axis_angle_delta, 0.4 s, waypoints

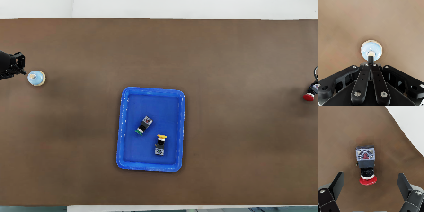R 595 -666 64, -2 -1 -100, -70 -71 2, 87. L 668 518 94, -1 0 -100, 68 -73 -1, 1. Camera 446 5 866, 11 -1 -99, -1 -100 1

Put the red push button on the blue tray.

right position: 0.5 0.2 -4.4; rotation: 0.23 -0.95 -0.23 1.5; gripper: 8.7
left position: 0.0 0.0 0.0; rotation: -0.68 -0.22 -0.70 0.1; gripper: 0.0
